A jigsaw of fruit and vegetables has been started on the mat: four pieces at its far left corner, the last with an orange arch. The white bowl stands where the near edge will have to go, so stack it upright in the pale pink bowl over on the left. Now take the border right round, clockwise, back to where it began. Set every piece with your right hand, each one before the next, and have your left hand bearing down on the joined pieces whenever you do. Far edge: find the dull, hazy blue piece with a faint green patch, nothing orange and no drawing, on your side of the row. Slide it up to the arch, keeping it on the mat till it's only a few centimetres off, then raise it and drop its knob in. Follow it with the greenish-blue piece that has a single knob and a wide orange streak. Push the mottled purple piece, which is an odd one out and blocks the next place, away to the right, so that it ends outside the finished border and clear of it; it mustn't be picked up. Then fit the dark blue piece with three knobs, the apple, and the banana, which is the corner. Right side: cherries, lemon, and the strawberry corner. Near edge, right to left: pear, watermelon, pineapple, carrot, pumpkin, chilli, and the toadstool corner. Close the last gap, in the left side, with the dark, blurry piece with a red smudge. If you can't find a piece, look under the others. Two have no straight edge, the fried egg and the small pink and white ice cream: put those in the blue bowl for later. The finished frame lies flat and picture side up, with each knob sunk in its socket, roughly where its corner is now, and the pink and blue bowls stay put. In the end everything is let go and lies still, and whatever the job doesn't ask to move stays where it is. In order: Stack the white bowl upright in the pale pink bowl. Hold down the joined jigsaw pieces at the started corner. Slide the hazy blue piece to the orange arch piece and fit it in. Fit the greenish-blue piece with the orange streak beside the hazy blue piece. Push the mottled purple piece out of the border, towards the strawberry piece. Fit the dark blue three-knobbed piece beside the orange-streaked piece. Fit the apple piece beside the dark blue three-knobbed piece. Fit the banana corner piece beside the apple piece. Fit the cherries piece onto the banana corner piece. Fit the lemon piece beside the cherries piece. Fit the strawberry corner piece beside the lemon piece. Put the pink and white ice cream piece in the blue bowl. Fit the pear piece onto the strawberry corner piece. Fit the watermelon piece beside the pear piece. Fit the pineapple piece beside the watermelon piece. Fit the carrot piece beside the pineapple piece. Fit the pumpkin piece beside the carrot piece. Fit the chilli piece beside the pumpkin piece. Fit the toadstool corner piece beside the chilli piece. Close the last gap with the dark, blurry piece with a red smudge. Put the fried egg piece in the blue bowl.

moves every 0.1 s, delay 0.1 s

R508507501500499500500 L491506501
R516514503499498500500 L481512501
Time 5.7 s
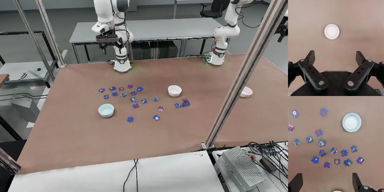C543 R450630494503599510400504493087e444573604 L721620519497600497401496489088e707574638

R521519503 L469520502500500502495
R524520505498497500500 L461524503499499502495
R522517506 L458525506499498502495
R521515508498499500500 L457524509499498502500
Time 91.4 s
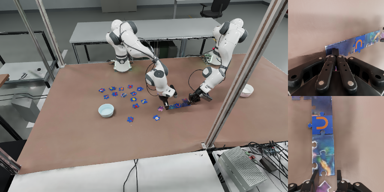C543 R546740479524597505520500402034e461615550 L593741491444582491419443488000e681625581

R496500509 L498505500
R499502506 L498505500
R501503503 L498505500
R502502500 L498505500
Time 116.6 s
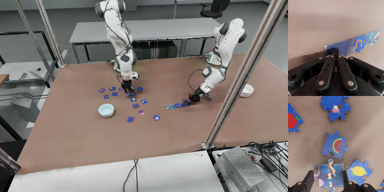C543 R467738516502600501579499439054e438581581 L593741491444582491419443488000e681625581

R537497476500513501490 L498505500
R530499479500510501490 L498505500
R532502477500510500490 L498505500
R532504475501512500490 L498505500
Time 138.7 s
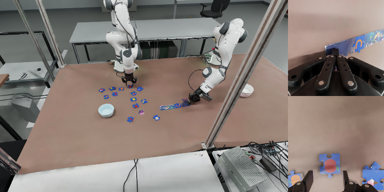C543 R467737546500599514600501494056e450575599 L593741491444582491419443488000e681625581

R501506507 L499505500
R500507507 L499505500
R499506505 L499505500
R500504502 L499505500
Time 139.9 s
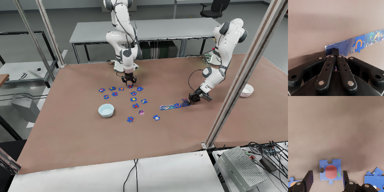C543 R467739549500599513600501493056e450575598 L593741491444582491419443488000e681625581

R501502499 L499505500
R501501499 L499505500
R501500498 L499505500
R501499498 L499505500
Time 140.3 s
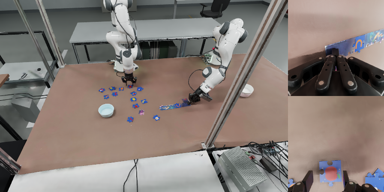C543 R466740549500599514600501493056e450575597 L593741491444582491419443488000e681625581

R501499497 L499505500
R501499498 L499505500
L499505500
L499505500
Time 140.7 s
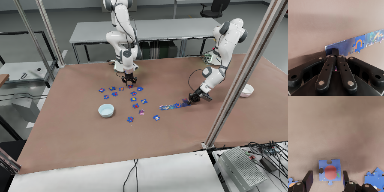C543 R467739548501599513600500493056e450575597 L593741491444582491419443488000e681625581

L499505500
L499505500
R500502500 L499505500
R500504500 L499505500
R500506500 L499505500
R500508500 L499505500
R500508499 L499505500
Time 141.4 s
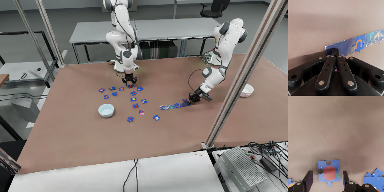C543 R467740549501599514600500493056e450575596 L593741491444582491419443488000e681625581

R499508498 L499505500
R498506498 L499505500
R497505498 L499505500
R497504498e491502492 L499505500
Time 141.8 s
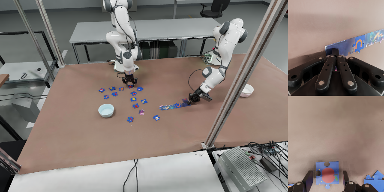C543 R468742549501599515600499494056e450576594 L593741491444582491419443488000e681625581

R496503498e490502493 L499505500
R496502498 L499505500
R496502498500505501500 L499505500
R498502498500506501500 L499505500
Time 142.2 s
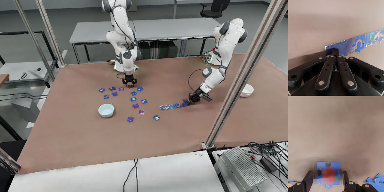C543 R467742549501599515600499500056e448576592 L593741491444582491419443488000e681625581

R500501499499506502500 L499505500
R500501500499507502500 L499505500
R500501500500508502500 L499505500
R499500501500509502500 L499505500
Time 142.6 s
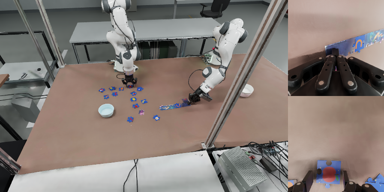C543 R467743548501599514600499503056e448577591 L593741491444582491419443488000e681625581

R499500501500509501500 L499505500
R499500500500508501500 L499505500
R499500500500506501500 L499505500
R499500500500505501500 L499505500
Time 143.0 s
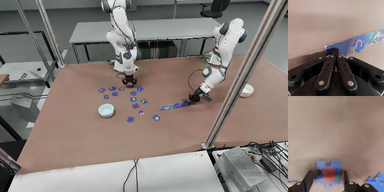C543 R467743548501599514600500498056e448577591 L593741491444582491419443488000e681625581

L499505500
L499505500
L499505500
L499505500
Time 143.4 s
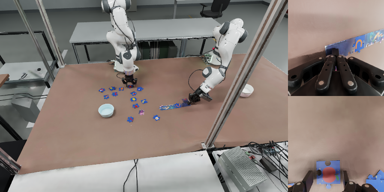C543 R467743548501599514600500494056e448577591 L593741491444582491419443488000e681625581

L499505500
L499505500
L499505500
L499505500
L499505500
L499505500
R501500501500499500495 L499505500
R501500501500499500495 L499505500
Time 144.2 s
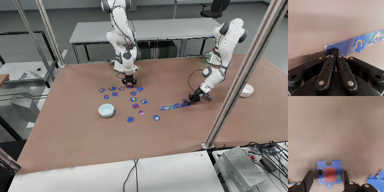C543 R467743548500599514600500495056e447577591 L593741491444582491419443488000e681625581

R501500501500499500493 L499505500
L499505500
Re492500498 L499505500
Re491500498 L499505500
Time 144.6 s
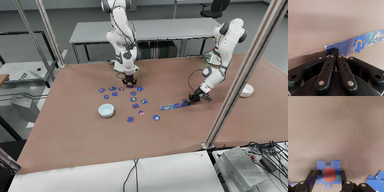C543 R467743548500599514600500496048e447577591 L593741491444582491419443488000e681625581

L499505500
R498500500 L499505500
R498500500500501499493 L499505500
R500500500500500500493 L499505500
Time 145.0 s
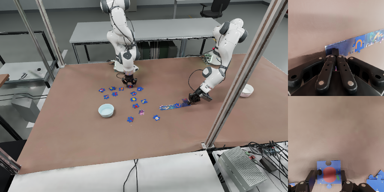C543 R467743548500599514600500495048e446577591 L593741491444582491419443488000e681625581

R501500500500500500485 L499505500
R501500500500500500490e492501498 L499505500
R501500500500500500490e492501498 L499505500
R500500500500500500490 L499505500
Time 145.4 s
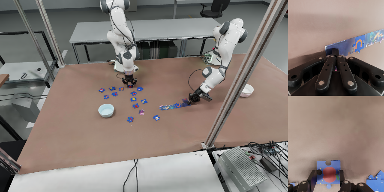C543 R467743548500599514600500496043e445577591 L593741491444582491419443488000e681625581

L499505500
L499505500
L499505500
L499505500
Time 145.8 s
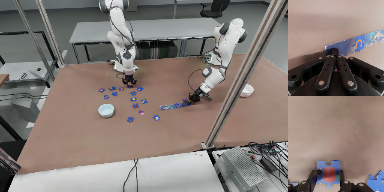C543 R467743548501599514600500495043e443577590 L593741491444582491419443488000e681625581

L499505500
L499505500
R506490494500504500490 L499505500
R510481488500507500490 L499505500
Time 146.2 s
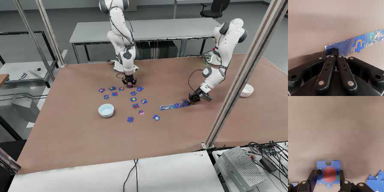C543 R467743548501599514600500495043e444577590 L593741491444582491419443488000e681625581

R517479477499512500490 L499505500
R519479467498514502490 L499505500
R517483466498515503490 L499505500
R521488465499517503490 L499505500
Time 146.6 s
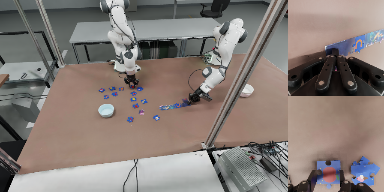C543 R473739542504599513599499483043e445577591 L593741491444582491419443488000e681625581

R526493465500518502490 L499505500
R527498468500517501490 L499505500
R529501467501517500490 L499505500
R530503465502518499490 L499505500
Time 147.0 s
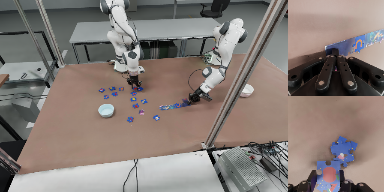C543 R481736532503600509594500465043e445578588 L593741491444582491419443488000e681625581

R528503467502517499490 L499505500
R529503464502517500490 L499505500
R529503463501518500490 L499505500
R527503466501517501490 L499505500
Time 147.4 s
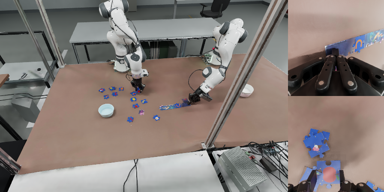C543 R489736522506599509585499448043e444582581 L593741491444582491419443488000e681625581

R528503465501517501490 L499505500
R529502464502517501490 L499505500
R527502465501516501490 L499505500
R528502463501517500490 L499505500
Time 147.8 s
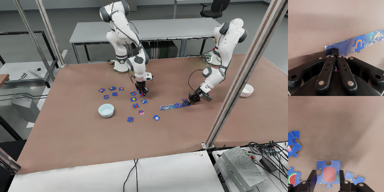C543 R498736512508599507574499432043e446586574 L593741491444582491419443488000e681625581

R529503462501518500490 L499505500
R527503465502516501490 L499505500
R529503464502516501490 L499505500
R531502462502517500490 L499505500
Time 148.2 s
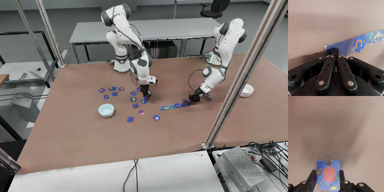C543 R506736502510599506560499420043e449590568 L593741491444582491419443488000e681625581

R529502464501516500490 L499505500
R530503463501517500490 L499505500
R530504465502517500490 L499505500
R529504467502516500490 L499505500
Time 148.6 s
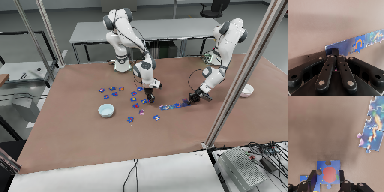C543 R514736492512599504544498410043e453596563 L593741491444582491419443488000e681625581

R522503476502511500490 L499505500
R519504480502509500490 L499505500
R517504483502508499490 L499505500
R516503484502508499490 L499505500
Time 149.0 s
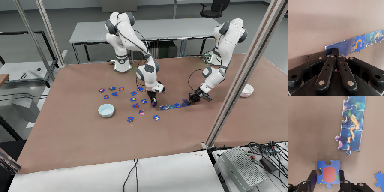C543 R520738485512599503533499406043e456601558 L593741491444582491419443488000e681625581

R516503486502507499490 L499505500
R515502488502506500490 L499505500
R512501492502504500490 L499505500
R512500493502504500490 L499505500
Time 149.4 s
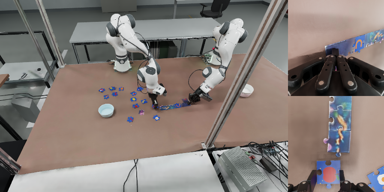C543 R522739481513599503526499404043e458604556 L593741491444582491419443488000e681625581

R512500493502504500490 L499505500
R512500492501504499490 L499505500
R512500492501504499490 L499505500
R511500494501503499490 L499505500
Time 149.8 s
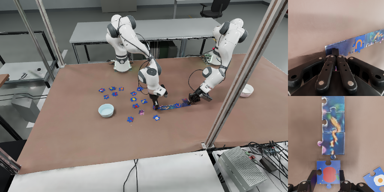C543 R524740479513599502523499403043e459606555 L593741491444582491419443488000e681625581

R509500496 L499505500
R508499498 L499505500
R507498499 L499505500
R507498499 L499505500
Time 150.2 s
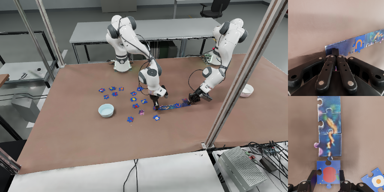C543 R525740478514599502521499402043e459607555 L593741491444582491419443488000e681625581

R507498499 L499505500
R506498499 L499505500
R503498500 L499505500
L499505500
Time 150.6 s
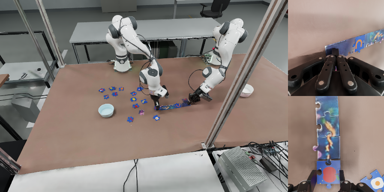C543 R527740478514599502519500402043e461607555 L593741491444582491419443488000e681625581

L499505500
R497500500 L499505500
L499505500
L499505500
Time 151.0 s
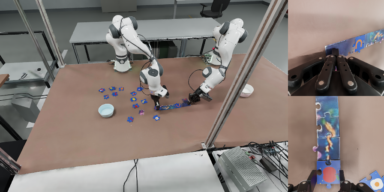C543 R527740478514599503520500402043e462607555 L593741491444582491419443488000e681625581

L499505500
L499505500
R500501501 L499505500
R500503501 L499505500
R500505501 L499505500
R500507501 L499505500
R500506500 L499505500
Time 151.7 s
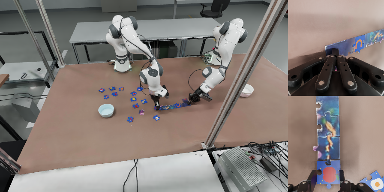C543 R527740478514599503520500402043e462607555 L593741491444582491419443488000e681625581

R500505499 L499505500
R500503498 L499505500
R500502498 L499505500
R500502498 L499505500
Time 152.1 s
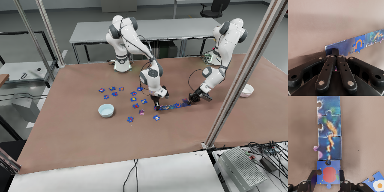C543 R526741478514599504520501402043e462608555 L593741491444582491419443488000e681625581

R501502498 L499505500
R501502498 L499505500
R501501498 L499505500
R501501497 L499505500
R501500498 L499505500
L499505500
L499505500
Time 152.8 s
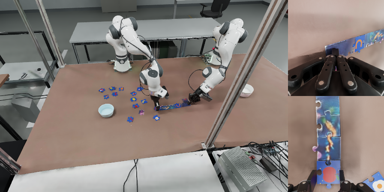C543 R527742478514599503520500402043e462608554 L593741491444582491419443488000e681625581

L499505500
L499505500
R499500500 L499505500
L499505500
L499505500
L499505500
L499505500
L499505500
L499505500
L499505500
L499505500
L499505500
R500500500500500501514 L499505500
R500500500500500501509 L499505500
R500500500500500501509 L499505500
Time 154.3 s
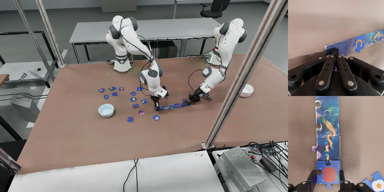C543 R527742478514599503520500402048e462608554 L593741491444582491419443488000e681625581

L499505500
L499505500
L499505500
L499505500
L499505500
L499505500
L499505500
R493493507500499501500 L499505500
R486486513500497502500 L499505500
R474484523499494504500 L499505500
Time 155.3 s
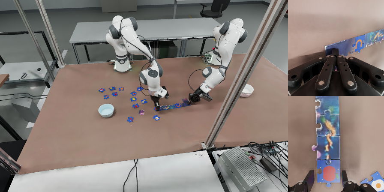C543 R526742478514599503521500402052e462608554 L593741491444582491419443488000e681625581

R463482533499491505500 L499505500
R457482539499490506500 L499505500
R453486543498489506505 L499505500
R454490542498489505505 L499505500
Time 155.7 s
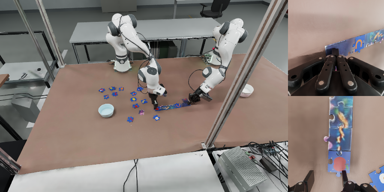C543 R520739483508600503527500404052e460603558 L593741491444582491419443488000e681625581

R458493540497489504505 L499505500
R467495531498492503500 L499505500
R471496526498493502500 L499505500
R475497522498494502500 L499505500
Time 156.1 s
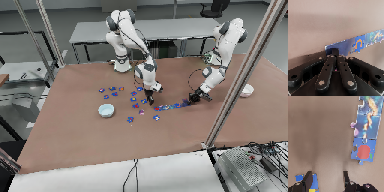C543 R511739491504600503535501406057e457597562 L593741491444582491419443488000e681625581

R476498519497494501500 L499505500
R478498518497495501500 L499505500
R479497517498495501500 L499505500
R483495514498496500500 L499505500
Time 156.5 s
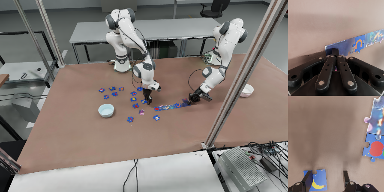C543 R507741495501600502539501408057e457595564 L593741491444582491419443488000e681625581

R484494512498496500500 L499505500
R484494512498496500500 L499505500
R482495513498496501500 L499505500
R482496514498496501500 L499505500
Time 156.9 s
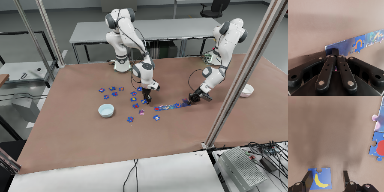C543 R505741497500600502541502409057e456594565 L593741491444582491419443488000e681625581

R484495512498497500500 L499505500
R487494510498497500500 L499505500
R489493508498498499500 L499505500
R489492508 L499505500
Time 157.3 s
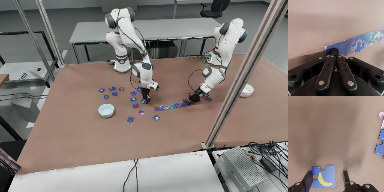C543 R503742498499600502542502409057e456594565 L593741491444582491419443488000e681625581

R489493508 L499505500
R489493508 L499505500
R490494508 L499505500
R493496508 L499505500
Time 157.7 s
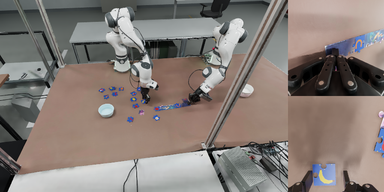C543 R502741498500600500543500410057e456593567 L593741491444582491419443488000e681625581

R497498507 L499505500
R500500504 L499505500
R502502501 L499505500
R503502499 L499505500
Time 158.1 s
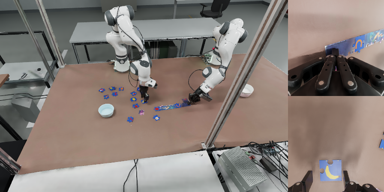C543 R500739500500600500544500410057e455590569 L593741491444582491419443488000e681625581

R503502499 L499505500
R503502499 L499505500
R503502498 L499505500
R503502498 L499505500
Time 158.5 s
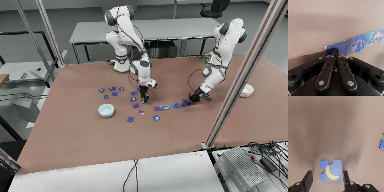C543 R500739500500600500544500410057e455590569 L593741491444582491419443488000e681625581

R503502498 L499505500
R503502498 L499505500
R503502498 L499505500
R503502498 L499505500
R503502498 L499505500
R503502498 L499505500
R503502498 L499505500
R502501499 L499505500
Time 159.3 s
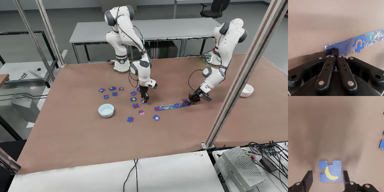C543 R500740500500600500543500410057e455591569 L593741491444582491419443488000e681625581

L499505500
L499505500
L499505500
L499505500
L499505500
L499505500
R499501501 L499505500
R499503501 L499505500
R499505500 L499505500
R499507500 L499505500
R499508500 L499505500
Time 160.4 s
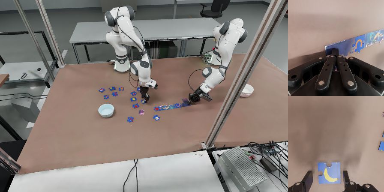C543 R501741500501600501544500410057e455591568 L593741491444582491419443488000e681625581

R499508499 L499505500
R499507498 L499505500
R499507497 L499505500
R498505496 L499505500
